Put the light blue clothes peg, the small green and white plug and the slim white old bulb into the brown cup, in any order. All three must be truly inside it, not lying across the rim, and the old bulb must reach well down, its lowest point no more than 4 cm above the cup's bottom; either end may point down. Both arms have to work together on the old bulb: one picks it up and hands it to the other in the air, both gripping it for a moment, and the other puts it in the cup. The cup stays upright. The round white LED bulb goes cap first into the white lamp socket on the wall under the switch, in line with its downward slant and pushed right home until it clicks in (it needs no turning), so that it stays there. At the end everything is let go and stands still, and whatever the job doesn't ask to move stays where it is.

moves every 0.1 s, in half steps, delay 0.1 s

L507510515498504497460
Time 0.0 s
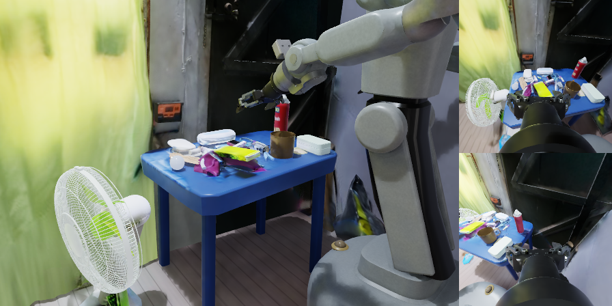C518 R634562638432559544552496586102e721528523 L515560526460557572588501548101e595491404

L513520530495508496460
L518532547492512496460
L523540553491514495460
L521536550492514493471
L521536550491514492483
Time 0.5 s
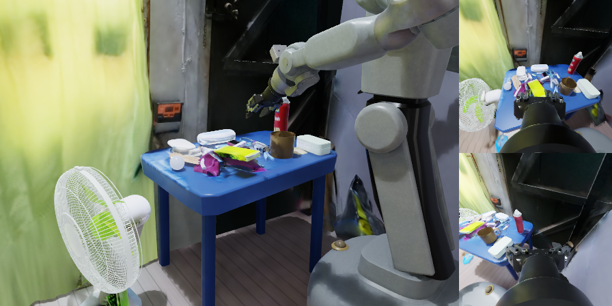C518 R634562638432559544552496586101e721528523 L519567537470563572592500539036e580494405

L522540551490514493495e386504522
L526542556490516493500e373494532
L516528533494510495500
L513530530492510496500
L519540544491514495500
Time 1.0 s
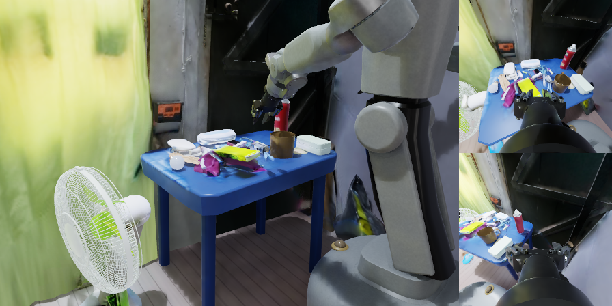C518 R634562638432559544552496586101e721528523 L524575547480569570595497530032e558496411

L522544554491516495500e379486563
L514532527492508496500e417478543
L513536523492510496500
L519546538491514492500
L518554547490514493500
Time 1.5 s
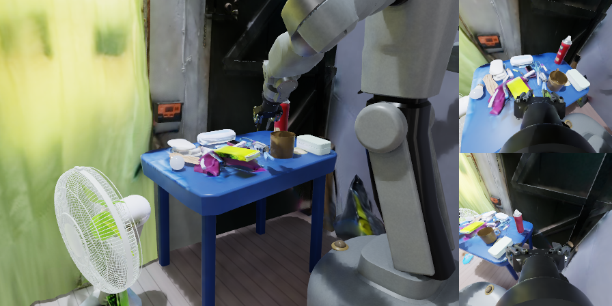C518 R634562638432559544552496586101e721528523 L529585559493575566598494517032e540499423

L510534530494508495500e478538534
L511530524496506495500e473518534
L506536521493510498500
L513540523494510495500
L506532521495506496500
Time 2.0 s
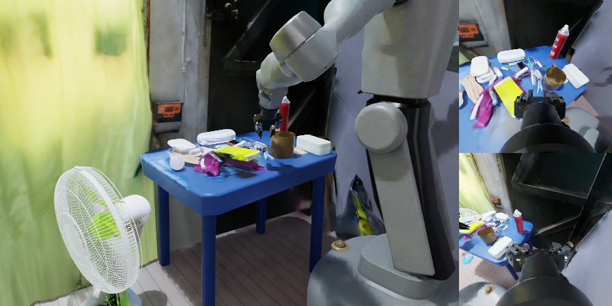C518 R634562638432559544552496586101e721528523 L532594566502578562599491509032e536511431

L507526515495504496500e474504528
L505514509e467484520
L497514502497502500500
L502516503497504500500
L502514506
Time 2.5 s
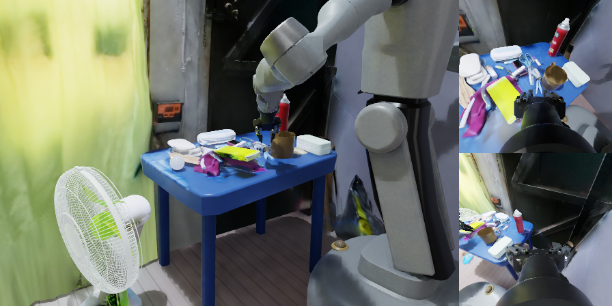C518 R634562638432559544552496586101e721528523 L533598569505580560599489506032e532513437

L503512508498502497500e478490517
L503512508498502497500e473484521
L497514502497502500500
L503514500
L500506503
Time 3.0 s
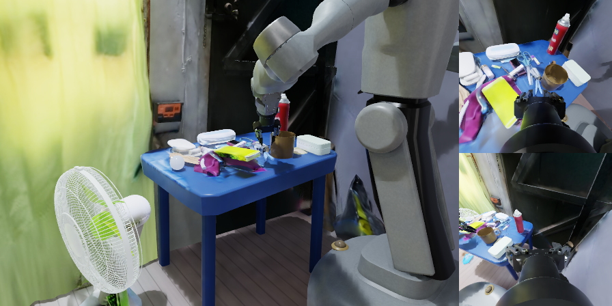C518 R634562638432559544552496586101e721528523 L534600571507581559599488505032e529512440

Le489492506
Le491490505
hold
hold
hold
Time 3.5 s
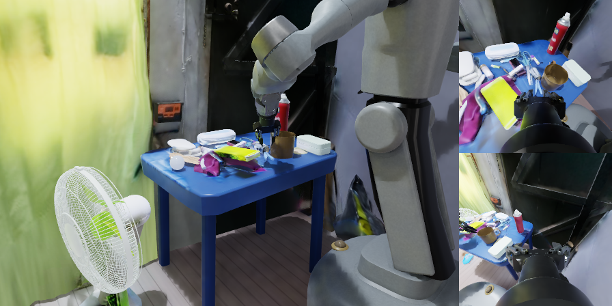C518 R634562638432559544552496586101e721528523 L534601571508581559599487505032e528512441

hold
hold
hold
hold
L500512507503502500500
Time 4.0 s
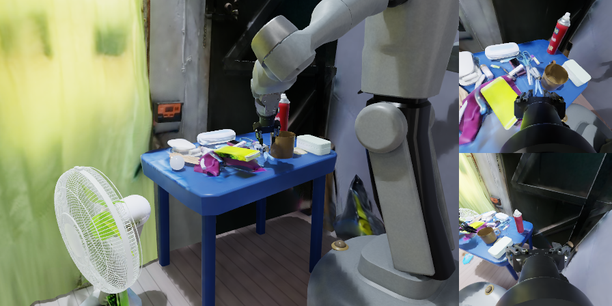C518 R634562638432559544552496586101e721528523 L534601571508581558599487505032e528513442

L502524516504504499500
L508540527505504496500
L507546532506502498500
L508544530e493524533
L507536525e487516533
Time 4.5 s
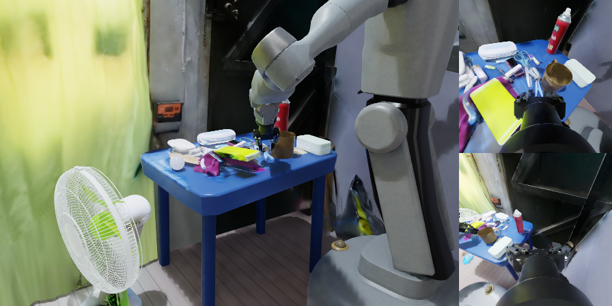C518 R634562638432559544552496586101e721528523 L535609576510578561599487502032e528517445

L503524520
L505520514
L502508509500500500467
L501502504500500500467
L502500503500500500476
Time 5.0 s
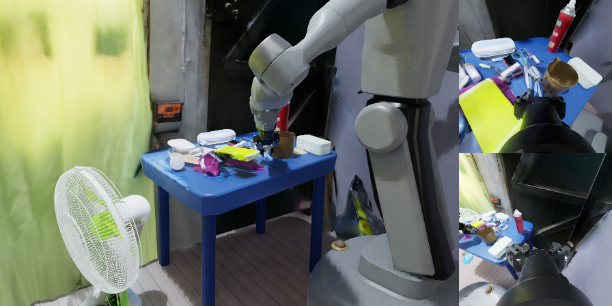C518 R634562638432559544552496586101e721528523 L535613579510578561599486502025e527520449

L502500503500500500476
L502500503500502500476
L500486487
L499474473
L496450472492488499490
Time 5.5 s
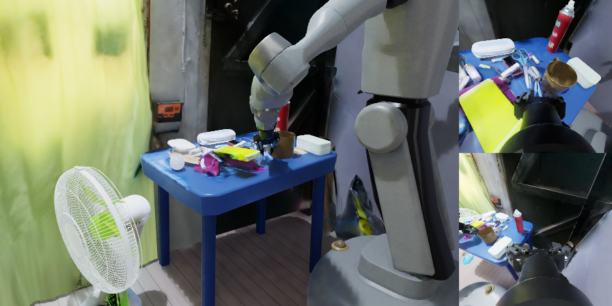C518 R634562638432559544552496586101e721528523 L535612577510579561599487502025e526518449

L499434486484478499490e485470494
L506416501483476501490e481482512
L505418496478474501490
L511420504480474500490
L512426506478476501490
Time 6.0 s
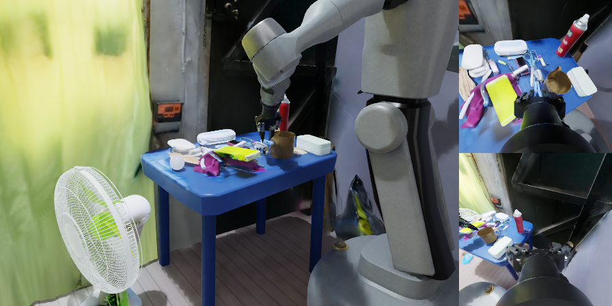C518 R634562638432559544552496586101e721528523 L533594575496589546595489529025e521513454

L530442520477474500490
L548450539479474499490
L547464542486480498490e474512614
L527474532490486500490e472482588
L514488515488490501490
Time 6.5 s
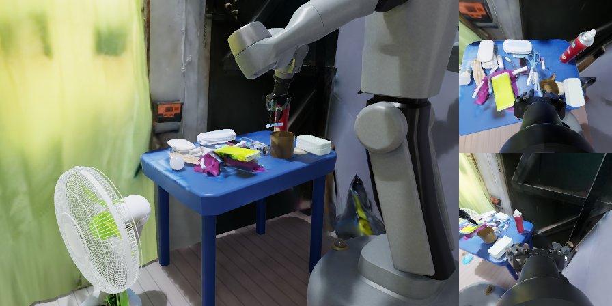C518 R634562638432559544552496586101e721528523 L541583580489595530587495549025e514514474

L517490515492492499490
L513492513494492499490
L506496508e480464530
L511492511496494501490e477454543
L511488511491490502490
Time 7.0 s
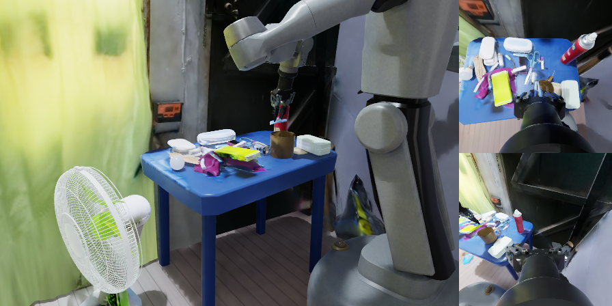C518 R634562638432559544552496586101e721528523 L543580584486597522583499556025e511510487

L516494511494494499490
L504498505e497490512
Le496488501
hold
hold
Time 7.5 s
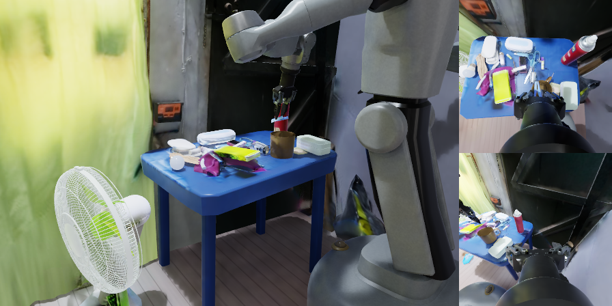C518 R634562638432559544552496586101e721528523 L546579585486597520582500558025e509507494

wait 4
L509516508
L519532515
L525556516e504502532
L520568513e502498529
L508552507
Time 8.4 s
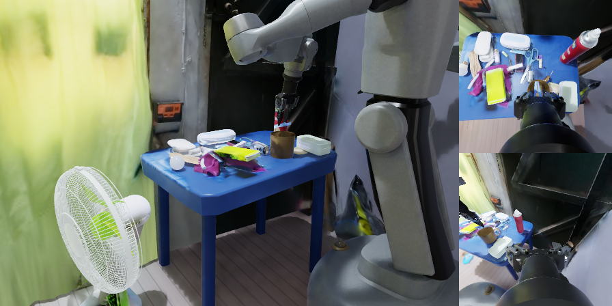C518 R634562638432559544552496586101e721528523 L549589588486597520581500558025e510509497

L505552504
L502562503e506508511
L503556498e501500512
L498544501
L498544504
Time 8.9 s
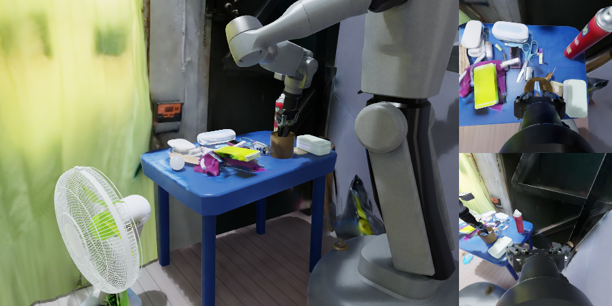C518 R634562638432559544552496586101e721528523 L549602589486597520581500558025e511510499

L502532499500500500514
L502512499500500500507
L504498505500502500505
L502498503
L502498503
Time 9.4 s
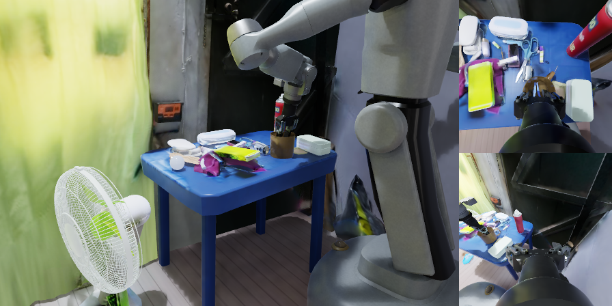C518 R634562638432559544552496586101e721528523 L549606588486597519581500558032e512511499

hold
L501480502
L501462502
L500430503
L497410500e478448504
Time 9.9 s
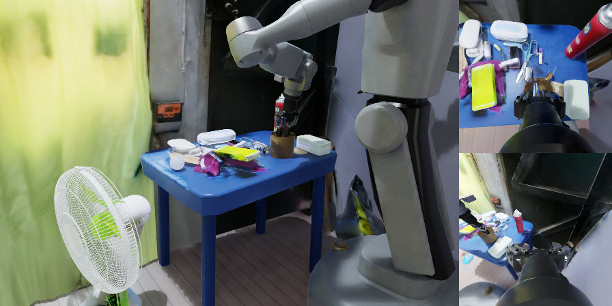C518 R634562638432559544552496586101e721528523 L550601588486597519581500558032e511509500

L472424509503490500491e478444501
L447452510501482502491
L442474504497482500493
L437490510500480500500
L430508511500478500500e492472499
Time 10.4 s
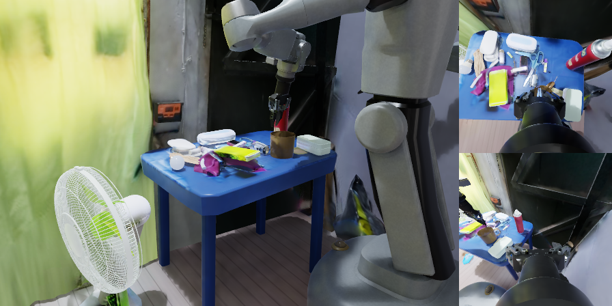C518 R634562638432559544552496586101e721528523 L539587591484597517574500567023e507500500

L425516510499476498500e491470502
L446508506500486500500
L450512503499484498500
L440514508499480498500
L424516513499476498500
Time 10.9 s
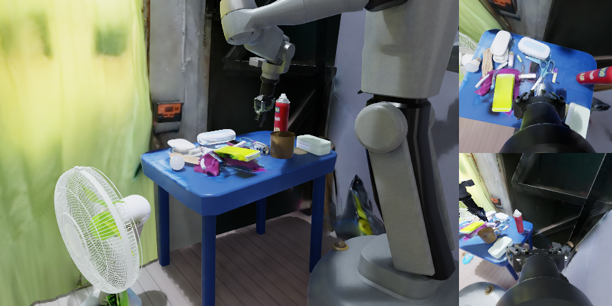C518 R634562638432559544552496586101e721528523 L526589593483598515564499577023e506496499

L456510509499486498500e497488510
L456510509500486500500e499490511
L443514511500480500500
L426518509499476498500
L455510507499486498500
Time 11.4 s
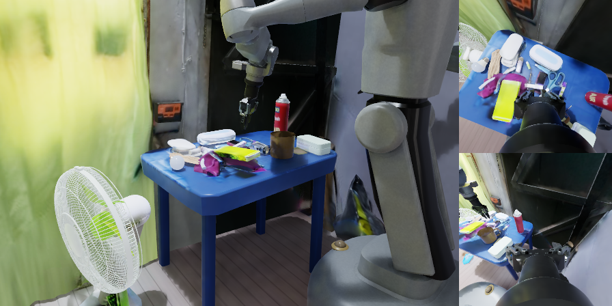C518 R634562638432559544552496586101e721528523 L509593595482598511548499588023e506495502

L456512509499486498500
L447518513499480498500
L427522511499476498500
L454516505500486500500
L461516505500488500500e509520511
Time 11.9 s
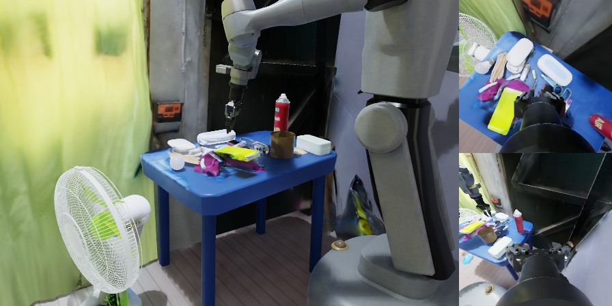C518 R634562638432559544552496586101e721528523 L496596598481598507535500594023e507497505

L463518508499486498500e511524514
L459518506499484498500
L465514507500488500500
L474512505500492500500
L486508501
